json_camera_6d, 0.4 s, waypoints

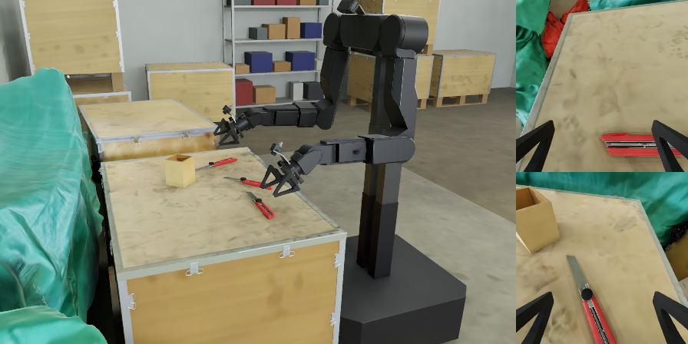R -161 -140 1871, -85 53 -2, -30 -46 83, 99. L 38 53 1400, -75 64 -16, -37 -20 91, 99. Base. Camera 628, 0 -94 -34
{"right": {"position": [-0.161, -0.140, 1.871], "rotation": [-0.432, -0.713, -0.553, -0.303, -0.462, 0.833], "gripper": 0.099}, "left": {"position": [0.038, 0.053, 1.400], "rotation": [-0.548, -0.740, -0.389, -0.369, -0.204, 0.907], "gripper": 0.099}, "base": [0.000, 0.000, 0.000]}

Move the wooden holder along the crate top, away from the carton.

{"right": {"position": [-0.160, -0.140, 1.871], "rotation": [-0.432, -0.712, -0.553, -0.304, -0.462, 0.833], "gripper": 0.099}, "left": {"position": [0.038, 0.053, 1.400], "rotation": [-0.548, -0.740, -0.389, -0.369, -0.204, 0.907], "gripper": 0.099}, "base": [0.018, 0.007, 0.000]}
